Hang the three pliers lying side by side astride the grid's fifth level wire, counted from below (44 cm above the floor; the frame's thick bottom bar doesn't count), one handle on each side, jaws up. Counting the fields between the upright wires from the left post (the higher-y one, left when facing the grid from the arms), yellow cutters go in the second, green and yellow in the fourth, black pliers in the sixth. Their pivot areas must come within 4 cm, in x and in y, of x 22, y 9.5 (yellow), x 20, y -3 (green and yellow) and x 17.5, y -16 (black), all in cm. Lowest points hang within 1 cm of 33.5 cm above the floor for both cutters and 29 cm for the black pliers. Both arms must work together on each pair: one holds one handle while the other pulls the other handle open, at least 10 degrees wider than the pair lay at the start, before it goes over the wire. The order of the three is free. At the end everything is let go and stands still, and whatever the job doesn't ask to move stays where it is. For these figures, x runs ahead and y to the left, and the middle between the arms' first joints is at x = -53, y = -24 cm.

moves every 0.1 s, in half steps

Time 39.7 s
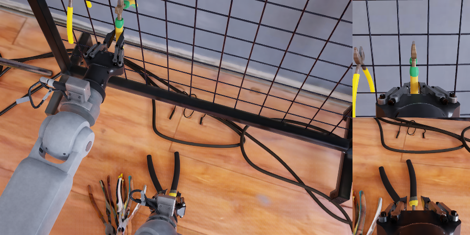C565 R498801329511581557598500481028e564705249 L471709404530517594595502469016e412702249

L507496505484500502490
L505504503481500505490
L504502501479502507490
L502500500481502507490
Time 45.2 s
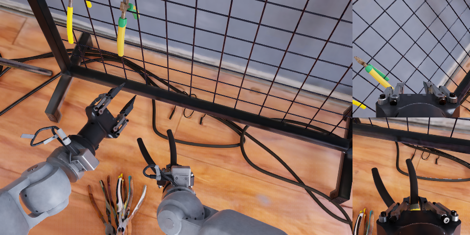C565 R498785344493579561600507501017e579696258 L476726371550524583548572450040e378674248

R502462528507482505490 L507540467520516525500
R502462528507484505490 L509538466522516525500
R500460528505484505490 L507538469522516527500
R500460528507484505490 L509538468522516525500
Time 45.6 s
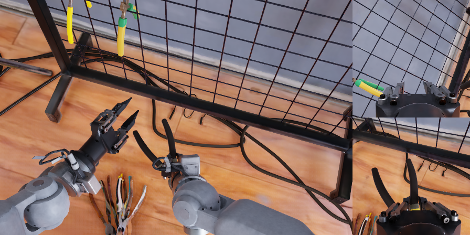C565 R498779349484577562599511513017e585693260 L478732365555521581530585458040e378674248

R502456528507484505490 L509536468524516525500
R502454524507484505490 L510536470524514525500
R502448524507484505490e532480499 L510536470524514523500
R501446520507486505490e530482497 L510534470526514522500
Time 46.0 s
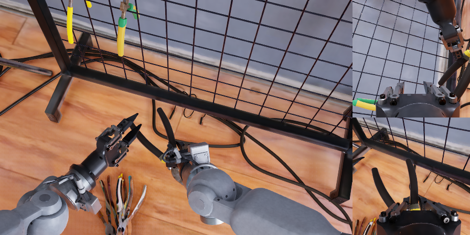C565 R498771353474573563596513525017e592688261 L480739358561516577510596472040e378675248

R501444520505490505490 L510536470526512522500
R501444518505492503490 L510536472526512522500
R500462512505496503490 L506522483514508514500
R499472504503496504490 L502520488514506512500
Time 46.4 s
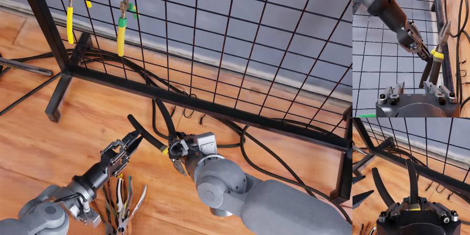C565 R498761356468571563594515531017e596684262 L482745352566513574493599489040e380678248

R498474502 L508516485520506513500e511516494
R499472506502496502490 L507524481516506514500
R499480506 L504514487507504507500
R501486506 L501508494509502505500
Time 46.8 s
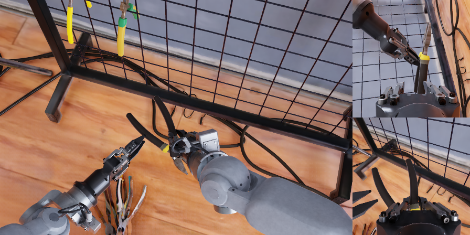C565 R498758357466570563593515533017e598683262 L483748350568510573485599500040e382680248

R499486504 L505508491511504506500
R499484504 L504514489509504507500
R501486504502500502490 L503510491509504507500
R503488506 L505510491509504507500
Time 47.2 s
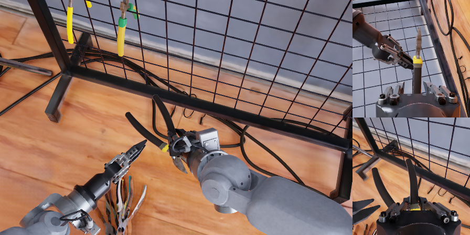C565 R498756357465570563593516534017e598683262 L483751347570509571481598507040e383681248

R503488506 L507510491511504506500
R501488504 L505506495507502505500
R499492504
R501494504
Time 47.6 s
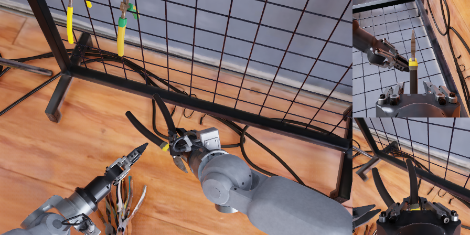C565 R498755357465569563593516534017e599682262 L484752347570508571478597510040e384682248

R501494504 L502496502
R501494504 L502496500
R501496504
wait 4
L515502516498498500500
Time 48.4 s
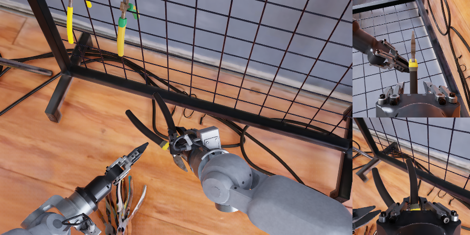C565 R498755357465569563593516534017e599682262 L484752347570508571478597511040e384682248

L529502530498496500500
L536498535
L527502530
L518504526
